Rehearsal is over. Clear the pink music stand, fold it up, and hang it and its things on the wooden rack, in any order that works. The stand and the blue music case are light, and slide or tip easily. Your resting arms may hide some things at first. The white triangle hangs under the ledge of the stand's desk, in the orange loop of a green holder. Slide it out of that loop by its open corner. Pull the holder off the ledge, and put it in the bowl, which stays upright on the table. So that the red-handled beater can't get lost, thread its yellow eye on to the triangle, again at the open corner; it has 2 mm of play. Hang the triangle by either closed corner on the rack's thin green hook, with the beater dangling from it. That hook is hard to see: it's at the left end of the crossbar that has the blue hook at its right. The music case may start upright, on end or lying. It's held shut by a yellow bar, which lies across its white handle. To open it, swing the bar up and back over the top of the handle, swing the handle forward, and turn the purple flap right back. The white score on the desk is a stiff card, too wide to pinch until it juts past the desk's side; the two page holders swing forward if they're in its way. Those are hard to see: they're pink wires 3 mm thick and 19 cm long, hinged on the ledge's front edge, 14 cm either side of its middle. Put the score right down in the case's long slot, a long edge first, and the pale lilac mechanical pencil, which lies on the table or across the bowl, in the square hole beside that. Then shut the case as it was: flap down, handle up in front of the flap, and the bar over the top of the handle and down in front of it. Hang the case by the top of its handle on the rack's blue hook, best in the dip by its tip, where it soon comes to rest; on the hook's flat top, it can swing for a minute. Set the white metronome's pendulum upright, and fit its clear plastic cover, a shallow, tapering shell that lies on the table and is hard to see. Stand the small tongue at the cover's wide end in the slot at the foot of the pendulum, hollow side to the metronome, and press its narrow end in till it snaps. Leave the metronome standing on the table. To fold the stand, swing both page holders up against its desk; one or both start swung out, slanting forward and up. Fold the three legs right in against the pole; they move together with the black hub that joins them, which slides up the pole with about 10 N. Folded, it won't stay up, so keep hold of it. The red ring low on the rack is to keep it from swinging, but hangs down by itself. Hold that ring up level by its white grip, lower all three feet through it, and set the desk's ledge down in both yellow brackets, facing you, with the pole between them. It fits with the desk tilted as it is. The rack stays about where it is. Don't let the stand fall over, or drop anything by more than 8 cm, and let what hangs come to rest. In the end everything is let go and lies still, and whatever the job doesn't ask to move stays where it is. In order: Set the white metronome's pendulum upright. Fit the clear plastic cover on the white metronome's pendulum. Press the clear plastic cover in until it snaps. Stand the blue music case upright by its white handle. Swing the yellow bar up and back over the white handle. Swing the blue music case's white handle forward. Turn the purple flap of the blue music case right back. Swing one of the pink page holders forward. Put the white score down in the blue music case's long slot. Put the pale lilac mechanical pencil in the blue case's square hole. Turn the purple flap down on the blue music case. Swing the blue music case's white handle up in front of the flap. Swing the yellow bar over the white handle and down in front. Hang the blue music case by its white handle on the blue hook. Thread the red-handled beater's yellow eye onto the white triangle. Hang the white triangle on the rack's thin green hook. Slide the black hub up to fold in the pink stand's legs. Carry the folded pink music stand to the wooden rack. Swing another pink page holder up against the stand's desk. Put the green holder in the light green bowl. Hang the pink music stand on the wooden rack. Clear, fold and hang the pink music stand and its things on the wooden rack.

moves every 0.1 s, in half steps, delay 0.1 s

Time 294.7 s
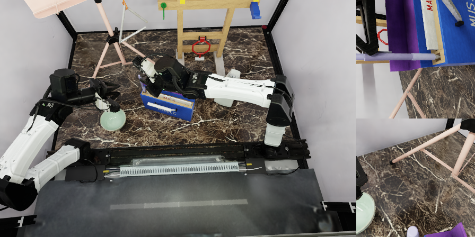C567 R462657358423546545549497587008 L441662351574545549477586455030

R494530501
R494532501
R494534501
R494534501
